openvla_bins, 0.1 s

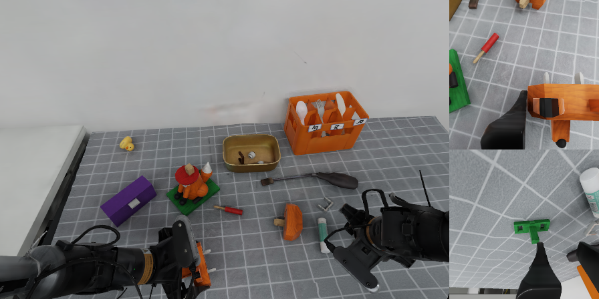R 304 187 547, 27 34 90, -65 -62 43, 40. L -57 240 523, 59 34 73, 30 75 -59, 82. Camera 616, -3 -66 -75

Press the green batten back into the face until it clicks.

129 129 129 128 128 126 104 128 131 131 126 128 128 106
